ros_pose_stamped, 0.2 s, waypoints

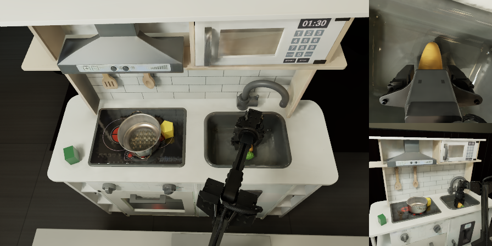R 356 -149 -35, 1 -1 -100, 20 -98 1, 50. Camera 3 -1 724, 50 4 -87, -2 -100 -6
pose: {position: {x: 0.3562, y: -0.1487, z: -0.0346}, orientation: {x: 0.995, y: 0.098, z: 0.004, w: 0.005}}
gripper: {position: 0.0497}

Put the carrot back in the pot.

pose: {position: {x: 0.3537, y: -0.1498, z: -0.0375}, orientation: {x: 0.995, y: 0.097, z: 0.003, w: 0.003}}
gripper: {position: 0.0505}
